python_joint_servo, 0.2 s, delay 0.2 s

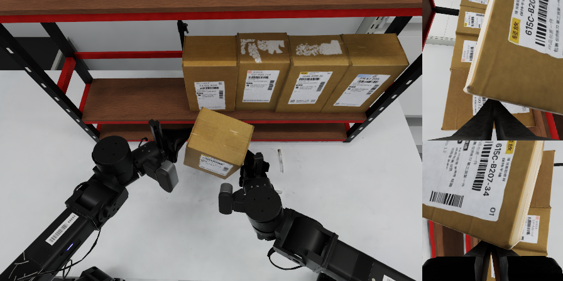R joints 58 67 60 -11 47 -75, 301 -81 253, 95 17 -27, 27 0 96, 0. L joints -25 72 57 6 22 87, 344 57 279, 64 -75 -16, -20 4 -98, 0. Camera 66 -15 795, 45 3 -89, 1 -100 -3
right.servo_j([1.018, 1.175, 1.039, -0.196, 0.817, -1.309])
right.gripper.move(0.000)
left.servo_j([-0.439, 1.248, 0.992, 0.097, 0.391, 1.512])
left.gripper.move(0.000)

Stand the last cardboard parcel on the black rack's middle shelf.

right.servo_j([1.118, 1.366, 1.247, -0.032, 0.781, -1.405])
left.servo_j([-0.281, 1.158, 1.073, -0.083, 0.685, 1.556])
